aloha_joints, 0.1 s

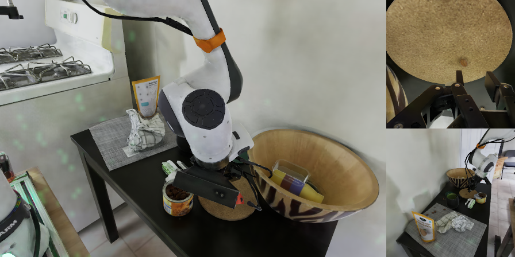R joints -18 15 -2 -141 90 161 -127, 474 -173 62, 45 16 -88, -35 94 0, 34. Camera 92 -423 513, 61 58 -54, 71 -70 5
[-0.320, 0.265, -0.028, -2.458, 1.564, 2.817, -2.209, 0.38]

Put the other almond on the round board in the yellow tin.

[-0.326, 0.369, -0.027, -2.378, 1.627, 2.799, -2.298, 0.38]
